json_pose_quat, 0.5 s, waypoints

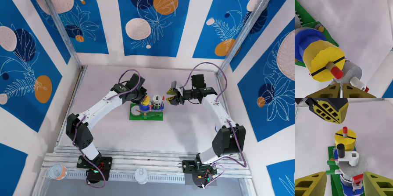R 331 -106 255, 14 89 -44, 99 -16 -1, 38. L 344 40 233, 47 -37 -80, 63 -49 60, 0. Camera -165 18 991, 55 0 -84, 4 -100 3
{"right": {"position": [0.331, -0.106, 0.255], "rotation": [0.346, -0.647, -0.549, -0.400], "gripper": 0.038}, "left": {"position": [0.344, 0.040, 0.233], "rotation": [0.285, 0.851, 0.418, 0.138], "gripper": 0.000}}

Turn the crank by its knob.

{"right": {"rotation": [0.349, -0.646, -0.549, -0.399], "gripper": 0.039}, "left": {"position": [0.343, 0.042, 0.271], "rotation": [0.319, 0.839, 0.412, 0.155]}}
